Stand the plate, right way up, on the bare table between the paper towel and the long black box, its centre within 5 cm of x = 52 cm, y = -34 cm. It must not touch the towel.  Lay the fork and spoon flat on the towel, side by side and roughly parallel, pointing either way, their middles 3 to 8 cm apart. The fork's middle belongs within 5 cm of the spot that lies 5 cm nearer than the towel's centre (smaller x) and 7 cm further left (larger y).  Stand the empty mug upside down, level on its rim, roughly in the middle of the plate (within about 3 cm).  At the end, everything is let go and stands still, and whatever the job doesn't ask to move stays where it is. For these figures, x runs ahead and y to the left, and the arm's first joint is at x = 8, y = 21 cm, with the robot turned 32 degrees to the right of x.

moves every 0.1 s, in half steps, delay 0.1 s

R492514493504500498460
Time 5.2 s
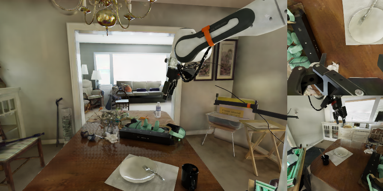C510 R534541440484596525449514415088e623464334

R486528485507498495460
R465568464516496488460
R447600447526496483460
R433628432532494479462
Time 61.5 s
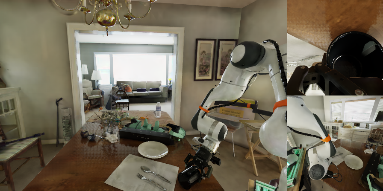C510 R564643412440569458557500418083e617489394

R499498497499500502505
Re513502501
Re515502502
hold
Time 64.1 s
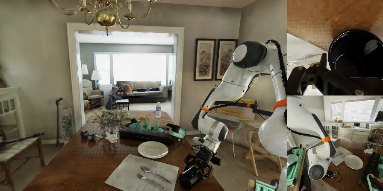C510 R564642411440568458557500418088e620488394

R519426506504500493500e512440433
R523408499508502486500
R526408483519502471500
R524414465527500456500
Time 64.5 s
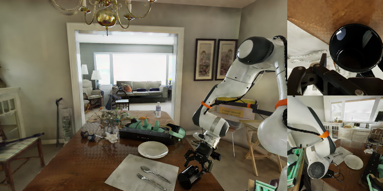C510 R565636415441571460557501418088e620484389

R516436456537498443500
R506456453541498436500
R501470454544498435500
R500478459544500435500
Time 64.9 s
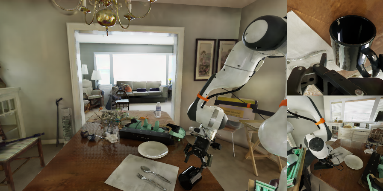C510 R565629412465590475557500418088e610473372

R501480466543500437500
R502482471544502440500
R502484476545504441500
R504486481548504440500
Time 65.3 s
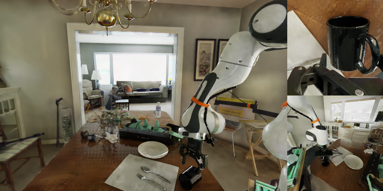C510 R562629409493599492559498420088e603469362

R500486484551506435500
R496486486558504430500
R494484490562504423500e446508490
R492480502568504417500e427520502
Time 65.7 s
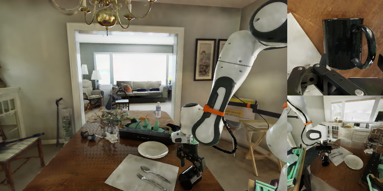C510 R561629404514599504559495420088e599469361

R486478520575504416500e409534522
R477478528576502419500e389550541
R468484528566502432500e385562552
R465494517550502444500
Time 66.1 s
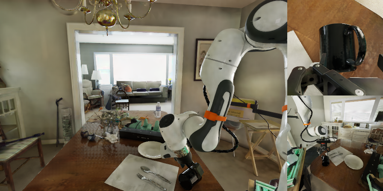C510 R561626404550580534559498419088e590473362

R479504513532504460500
R492506514521504471500
R501504514513504482500
R506498513508504486500
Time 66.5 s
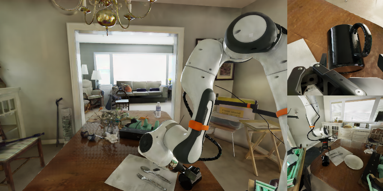C510 R557627404560567543558500419088e580479367

R508492509506502490500
R509488508507502492500
R509488505506502494500
R509488505506500494500
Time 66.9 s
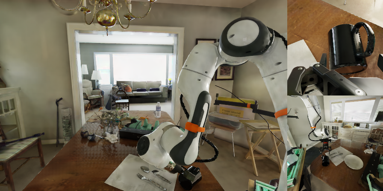C510 R557628405562565543557500418088e578482369

R508490502503500495500
R504492500
R503494499
R503496499
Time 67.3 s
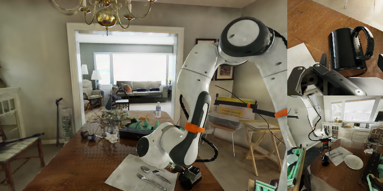C510 R558627406564563545558500418088e577482368

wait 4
R503504499
R505512503500496500500
R509530508500492500500
R515550513500486500500
R516564512499486502500
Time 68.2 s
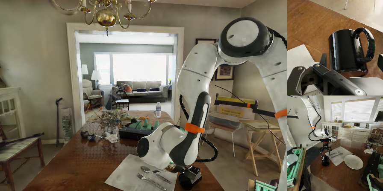C510 R559627407564562546559500419088e576483369

R517574507498488503500
R512574502498492503500
R508572502497494505500
R502564501497496505500
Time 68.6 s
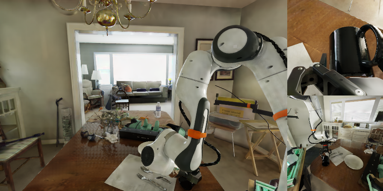C510 R562634409563561549562499422088e574486372

R496558502497496505500
R492548502497496505500
R490542501497496505500
R489534499497498505500
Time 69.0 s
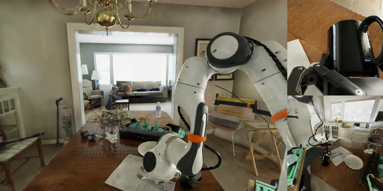C510 R563640409562561549563499422088e571490375

R489528499497498505500
R489524499497498505500
R492522498497496505500
R492520498497496505500
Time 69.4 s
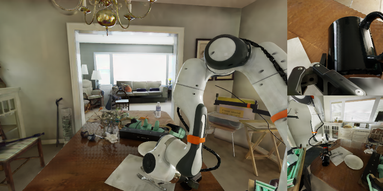C510 R563641409562561549562499422088e571491376

R492520498497496505500
R495518497
R498512499
R498506499
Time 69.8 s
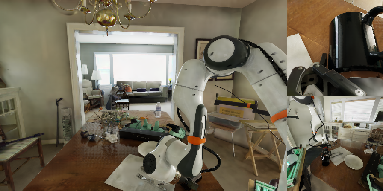C510 R562643409561562549563499423088e571492377

hold
hold
hold
R500498500502500501460
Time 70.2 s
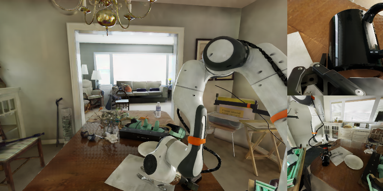C510 R562643409560563549564499423088e570492377

R500498500500500500460
R500498500500500500460
R500498500500500500460
R500498500500500500460
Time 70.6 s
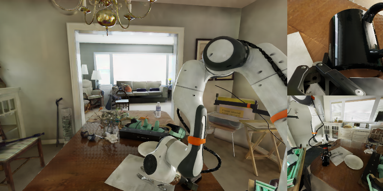C510 R562643409560563549564500423082e570492377

R500498500500500500460
R500488500
R500478500
R498456503499502502490
R497432505497502505490
R488414521492506518490
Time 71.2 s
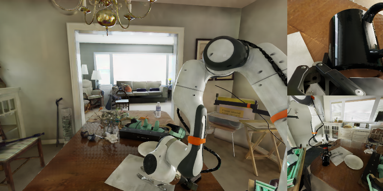C510 R560642410559564549563501422082e573490376

R485404535484510532490
R484402553478512543490
R486402561475514548490
R487406564475514552490
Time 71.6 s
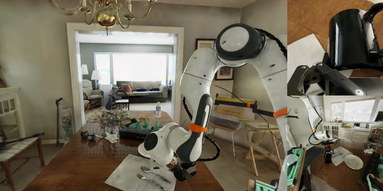C510 R554635415550577541558506419082e581482373

R483414559474514554490
R476424562476514555490
R471434567477512553490
R461448577477512553490
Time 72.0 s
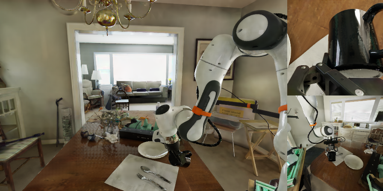C510 R548624428524594523545511411082e594474370

R454460584477512553490
R442474598477512556490
R430486612477512556490
R417504621476512558490
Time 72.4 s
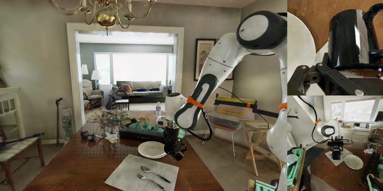C510 R541619441497599511533512406082e601476374

R408516629474512561490
R401524637473512563490
R397524641472512565490e574630650
R393522644473514568490e575650644
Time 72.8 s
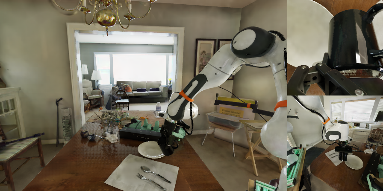C510 R532620456474597503524509403082e608484388

R391520643472514569490
R402522619475510560490
R418522600478506552490
R440528565484502537490
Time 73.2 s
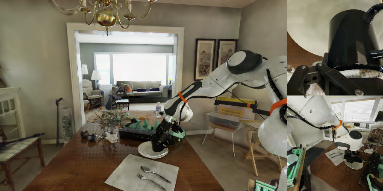C510 R521625475449586497513504401082e616503405

R456532537488498525490
R468528516493496517490
R476522505496494511490
R480510503498494508490
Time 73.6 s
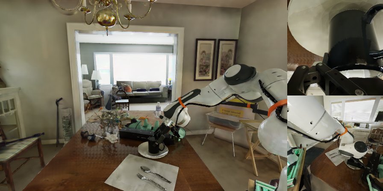C510 R517633481440580494510500401082e619516411

R483502502499494506490
R483496502499494506490
R484494500500494504490
R485494498500494504490
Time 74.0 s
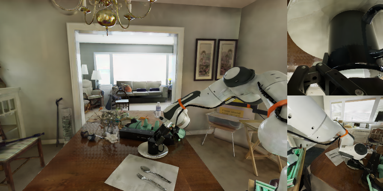C510 R516635481439579494510500400082e619519412

R485494498500494504490
R485494498500494504490
R488494498500494504490
R488494498498494503490
R492496498498496503490
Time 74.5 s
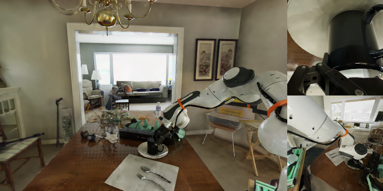C510 R515635481438578493512501401082e619519413

R496496500
R498496499
R501496498
R503496499
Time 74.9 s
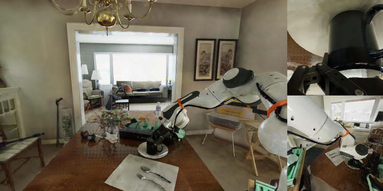C510 R514635481438578492513500401082e618520413

R503496499
R503496499498500499514
R503496499498500499506
R503498499500500500506
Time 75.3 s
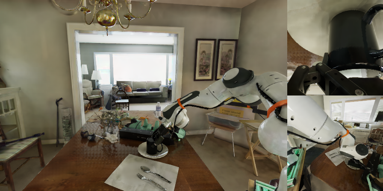C510 R514634481437578492513500401084e618520413

R504500498
R507504495
R509506496
R507506495
R508506493
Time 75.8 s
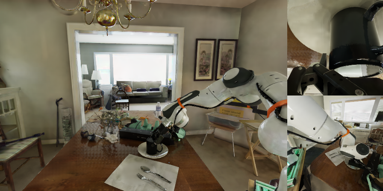C510 R513633482437577492513500401088e619520413

R506506494
R504506493
R503504495
hold
